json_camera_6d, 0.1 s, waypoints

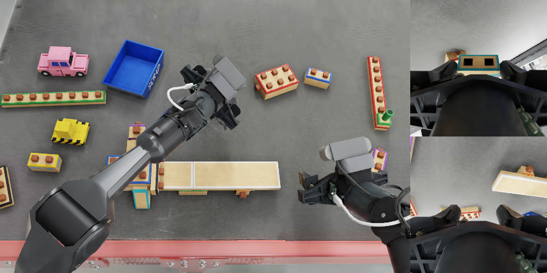R 229 74 751, -20 -20 96, -97 20 -16, 56. L 32 -108 878, 31 -35 88, -66 -75 -7, 63. Camera 840, 3 -46 -88
{"right": {"position": [0.229, 0.074, 0.751], "rotation": [0.158, 0.959, 0.237, -0.966, 0.199, -0.163], "gripper": 0.056}, "left": {"position": [0.032, -0.108, 0.878], "rotation": [-0.684, 0.562, 0.464, -0.660, -0.748, -0.068], "gripper": 0.063}}

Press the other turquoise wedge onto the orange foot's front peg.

{"right": {"position": [0.216, 0.078, 0.743], "rotation": [0.150, 0.953, 0.264, -0.959, 0.205, -0.196], "gripper": 0.055}, "left": {"position": [0.037, -0.119, 0.854], "rotation": [-0.718, 0.424, 0.553, -0.590, -0.792, -0.158], "gripper": 0.022}}
